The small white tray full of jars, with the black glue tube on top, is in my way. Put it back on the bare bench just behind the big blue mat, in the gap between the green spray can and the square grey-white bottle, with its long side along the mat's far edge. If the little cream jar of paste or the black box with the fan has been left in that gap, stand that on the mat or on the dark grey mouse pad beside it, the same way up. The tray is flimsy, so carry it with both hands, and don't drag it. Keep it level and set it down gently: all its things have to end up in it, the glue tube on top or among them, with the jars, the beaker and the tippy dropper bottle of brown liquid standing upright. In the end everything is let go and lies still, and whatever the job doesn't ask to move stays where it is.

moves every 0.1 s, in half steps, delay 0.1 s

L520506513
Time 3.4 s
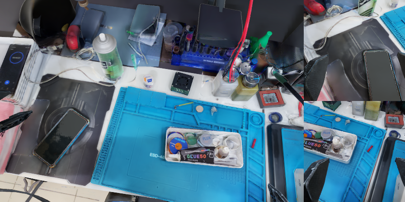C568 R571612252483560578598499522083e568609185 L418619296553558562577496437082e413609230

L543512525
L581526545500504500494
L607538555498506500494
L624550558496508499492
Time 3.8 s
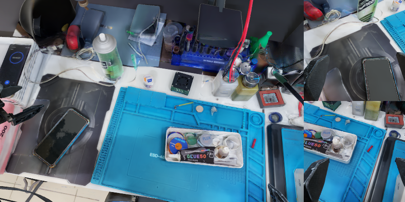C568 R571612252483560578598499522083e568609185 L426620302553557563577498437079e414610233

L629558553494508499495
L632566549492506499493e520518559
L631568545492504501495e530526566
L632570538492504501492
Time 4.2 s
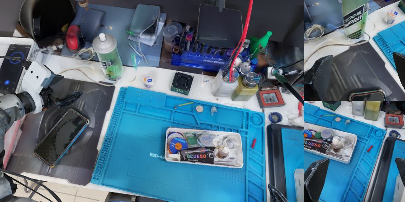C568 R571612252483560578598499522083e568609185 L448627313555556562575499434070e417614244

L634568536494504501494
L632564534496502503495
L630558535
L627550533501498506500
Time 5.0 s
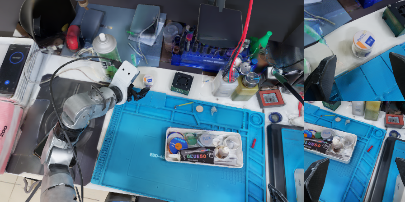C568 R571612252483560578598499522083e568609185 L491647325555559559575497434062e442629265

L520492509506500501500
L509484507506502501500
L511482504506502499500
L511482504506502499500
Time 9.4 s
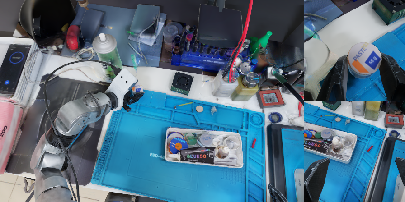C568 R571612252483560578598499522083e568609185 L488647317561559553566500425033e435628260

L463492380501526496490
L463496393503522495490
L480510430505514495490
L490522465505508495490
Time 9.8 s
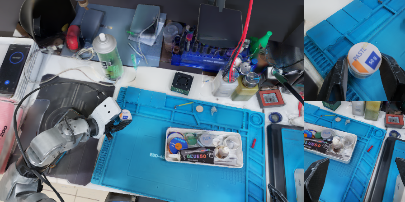C568 R571612252483560578598499522083e568609185 L481649296568560542553498415033e422628246

L497524496506502497490
L496526501
L496520501500498500522
L494518499498496500522
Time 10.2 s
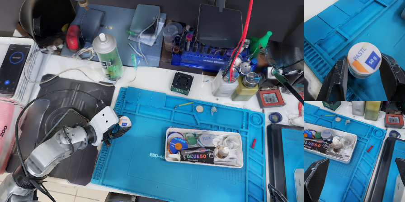C568 R571612252483560578598499522083e568609185 L481651293571557542551501414036e420629240

L494514499496496501515
L493514497
L495512497
L495512497
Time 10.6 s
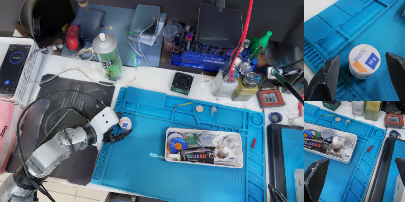C568 R571612252483560578598499522083e568609185 L481651293571556543551501414053e420629239

L495510497
L496510499
L498506498
hold
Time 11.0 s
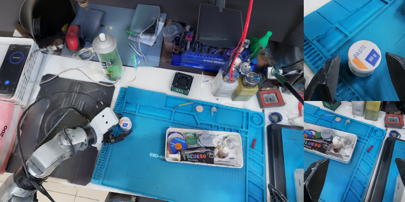C568 R571612252483560578598499522083e568609185 L481653293570557542552499414053e420629239

hold
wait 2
L500480500
L500462500
L505444503
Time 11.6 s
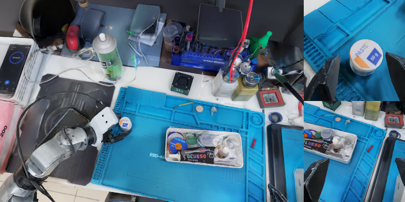C568 R571612252483560578598499522083e568609185 L481652293570558543552499415053e421629240

L509440505
L542460529499490496511
L570482555499480494511
L599504570495474493519
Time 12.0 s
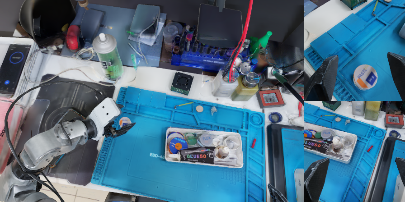C568 R571612252483560578598499522083e568609185 L486641298570554547555501417060e425627249

L606520575492472499514
L611522579492460501513
L609518581493450507507
L602516576493440509500e647494542
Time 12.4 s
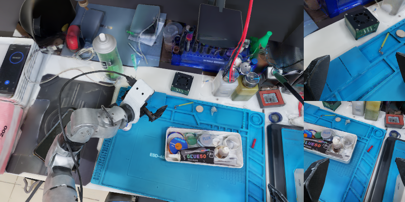C568 R571612252483560578598499522083e568609185 L506641311562552559570497429080e446632264

L590516574494434511500
L563518562496440511500
L547514551498448511500
L520504533503468508500
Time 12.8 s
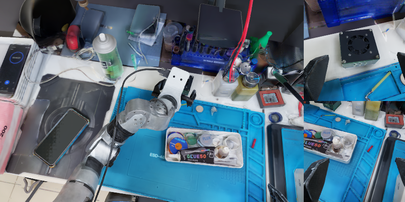C568 R571612252483560578598499522083e568609185 L521644321537558573590497457082e469630269

L509496517505486505500
L501488508506498501500
L507486503
L508484501506502499500
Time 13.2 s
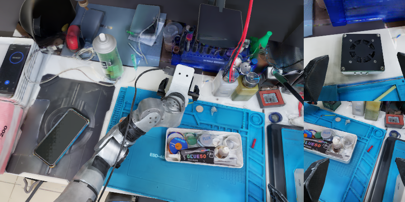C568 R571612252483560578598499522083e568609185 L522646324527560575594499466082e474628268

L506484501506502501500
L506486501
L506488501
L504494499
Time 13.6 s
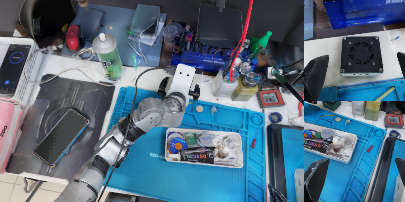C568 R571612252483560578598499522083e568609185 L522645324528558576594500466082e475628269

hold
hold
hold
hold
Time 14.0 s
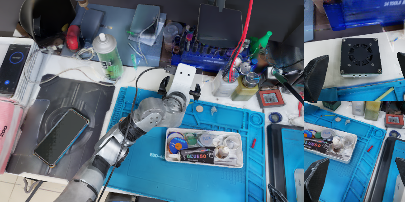C568 R571612252483560578598499522083e568609185 L522644324528558577594501466082e475628269

L503514508
L505530517500498500500
L504542526
L503546528
L504542522
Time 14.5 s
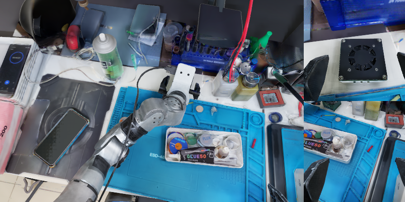C568 R571612252483560578598499522083e568609185 L523649327527558577594501466082e475628269

L503536520
L502520512500498500469
L501510506500498500469
L500500502500498500481
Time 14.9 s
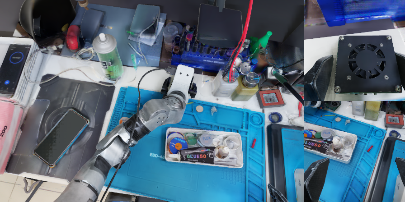C568 R571612252483560578598499522083e568609185 L523654330527558577594501467066e476628268

L500498502500498500490
L500500502500500500490
L500500502500500500490
L500484498
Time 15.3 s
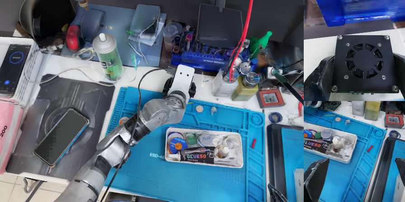C568 R571612252483560578598499522083e568609185 L524654330526558577594500467062e476628268

L497470496
L499456494
L501450494
L499468496
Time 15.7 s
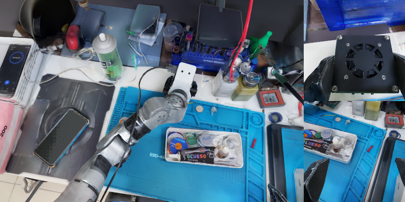C568 R571612252483560578598499522083e568609185 L524650329526558577594501467062e476626269

L500484498
L498494500
L500496500
L500496500
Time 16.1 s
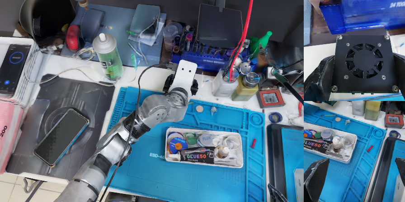C568 R571612252483560578598499522083e568609185 L524647329526558577594501467062e476625269

L500496500
L500496500
hold
hold
hold
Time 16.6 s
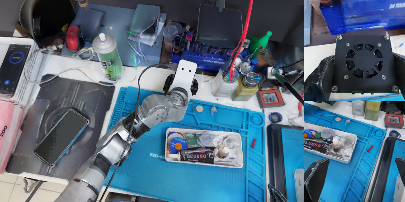C568 R571612252483560578598499522083e568609185 L524647329527558577594501467062e475626269

L475494494500502500490
L449490486500504500490
L416482474502508500490
L402478460500514498490
L389472456500516498490
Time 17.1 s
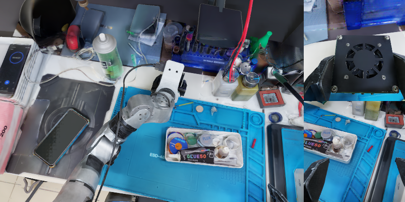C568 R571612252483560578598499522083e568609185 L512646327527558577594502466062e467629269

L391472454499516496490
L387480456499516496490
L385486459499514496490
L382490461500514498490
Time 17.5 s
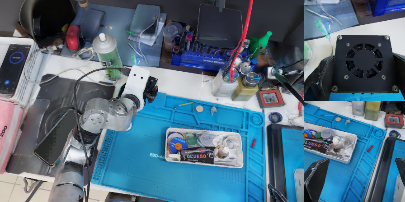C568 R571612252483560578598499522083e568609185 L491642321532558575591502459062e449633265

L384492463499512496490
L389498470499510496490
L397498477499508496490e408474426
L405504492502504498490e419466429
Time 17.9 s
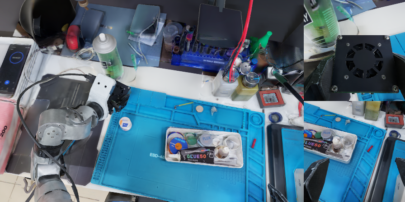C568 R571612252483560578598499522083e568609185 L472642314539558571587500451062e432632256

L415504502504504497490
L433518511505506493490
L422532519504504497490
L439544521
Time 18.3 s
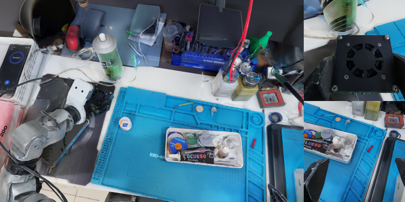C568 R571612252483560578598499522083e568609185 L459646312544559568585499447062e422628245

L460544517
L481538509
L485532505
L484520503500496502521
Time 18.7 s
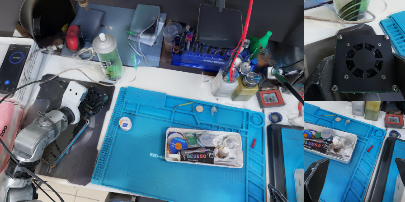C568 R571612252483560578598499522083e568609185 L454652314545557568584499446062e420628240

L484514501500496502521
L484510501498496500515
L486512498
L486512498496496501500
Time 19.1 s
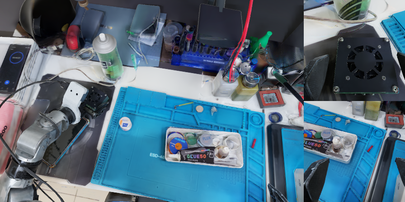C568 R571612252483560578598499522083e568609185 L454653315545556569584500446081e421629240

L486510498
L488506500
L490502500
L494500501
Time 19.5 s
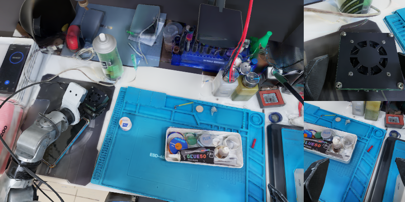C568 R571612252483560578598499522083e568609185 L453654315544557569585499447082e420629239

hold
hold
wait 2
R499504504 L500482500
R495508509498504500500 L500464500
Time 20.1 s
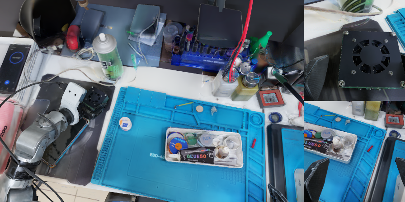C568 R571612252483560578598499522083e568609185 L452654315544558569585499447082e420628240

R492514514498504500491 L502450498
R488520514496504501491e503498506 L505446495
R489524516494504501488e500494498 L516452487502492498500
R487522518496504501493 L527458479503486495500
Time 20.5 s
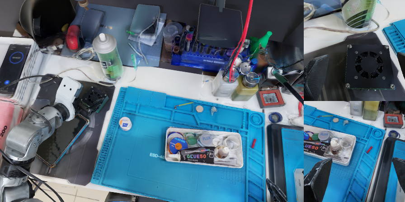C568 R571614254486561578598499519074e569610187 L452645315542557571585501448082e420626242

R487520520498504500488 L542472471505484493490
R489524520498504500491 L545482466505482495490
R488532522494502501484e497490492 L552492463505484495483
R486538525496502503488e494484487 L558494462506486497488e514520502
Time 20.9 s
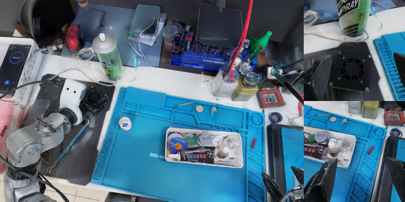C568 R569618257489562578599499515059e570610188 L458640312535552578591500459070e424631244

R485540531498504502478 L574498457506490497480e511510504
R484540537502504502484 L591500452503494495486
R485548531500506502475 L603504450499500492481
R485550529500506502483 L607506449497504494487
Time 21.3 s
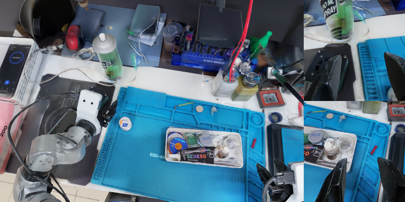C568 R568625262491564576599499512033e569610187 L469637306529546584594501467047e427634247

R486548523498508500485 L613512446491512495479
R487546520498510500493 L620514443487518496485e559498563
R486538515498512498500 L616518444483522497489e551480562
R484532511500514500500 L610524443479522497500
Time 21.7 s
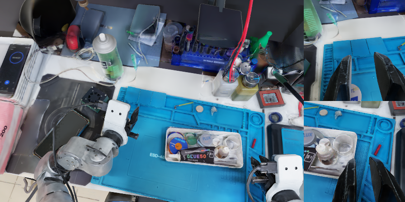C568 R567634266496565576600499506015e569613188 L488636299536545582592496462024e437635257

R483524507498514498500 L603530440472520493500
R483520507500514500500 L597532439469516487500
R483516505498512498500 L569536442466506479500
R485512505500510500500e505490503 L546536446467498475500
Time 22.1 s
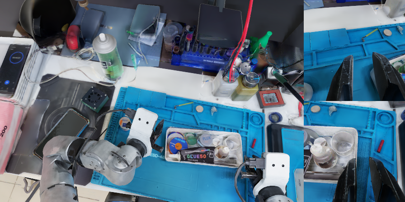C568 R565638267504566575600498496015e570614189 L505639290547553571587485454021e444629266

R488506502 L520522464481498483500
R492500501 L512508478492502491500
R494496503 L508502488
R494498501 L507500493
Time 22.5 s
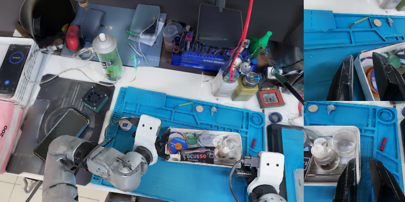C568 R564640267507566575600498492015e570613189 L509642285550556566587472458021e446630267

R494498501 L507500493
R494498501 L507500493
R496498501 L505500495
L504500497
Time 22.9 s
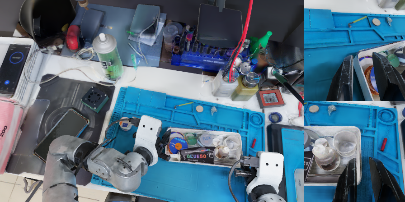C568 R564640267507566575600498493015e570613189 L509642284551556566586472458021e446630267

hold
hold
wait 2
R501512506 L505510503500498500500
R502524512 L509520505500498502500
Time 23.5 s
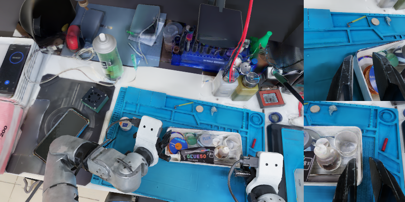C568 R563640268506566575600499493015e570613189 L510642284551556565586472457021e446630266

R504532513 L508528509
R506536511 L504530510499496504500
R505534507 L501528508
R503530506 L501526506
